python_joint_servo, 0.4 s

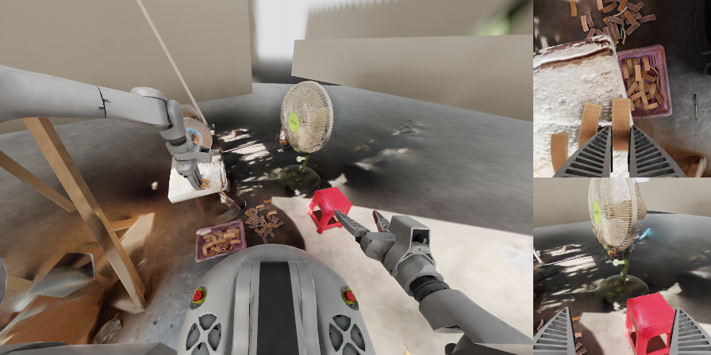R joints -126 6 12 -166 8 -22 7, 341 -275 554, 93 -2 -38, -3 -100 -1, 119. L joints -67 58 132 -103 -28 42 -57, 530 335 493, 10 4 -99, -99 -12 -10, 20. Base. Camera 46 25 979, 74 0 -67, 0 -100 0
right.servo_j([-2.193, 0.097, 0.201, -2.894, 0.138, -0.388, 0.127])
right.gripper.move(0.119)
left.servo_j([-1.163, 1.013, 2.299, -1.793, -0.483, 0.727, -0.997])
left.gripper.move(0.020)
base.move(0.000, 0.000, 0.000)

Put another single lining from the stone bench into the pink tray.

left.servo_j([-1.181, 1.015, 2.303, -1.801, -0.483, 0.728, -1.012])
left.gripper.move(0.000)
